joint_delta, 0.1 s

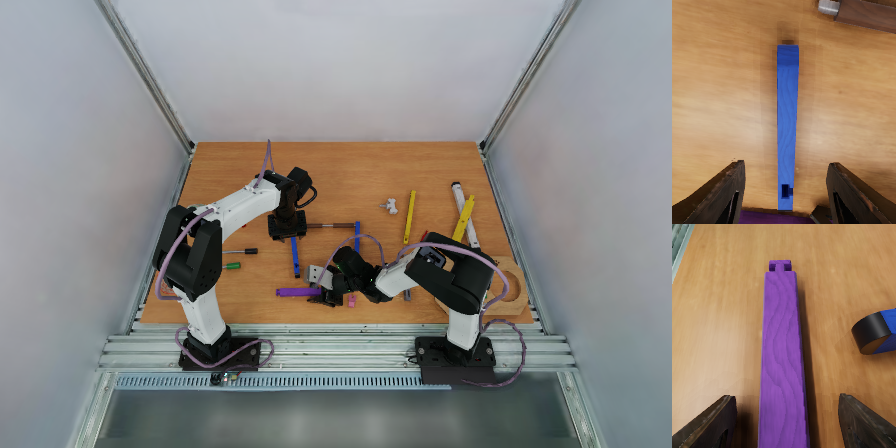R joints 56 110 36 32 -27 -21, 165 74 13, 0 81 -58, 100 -1 -1, 54. L joints -29 108 81 -63 0 -39, 303 135 83, 0 0 -100, 17 -99 0, 45. Camera -107 4 858, 51 0 -86, 0 -100 0

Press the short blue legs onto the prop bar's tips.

R500503499514488500499 L500501495509501502501
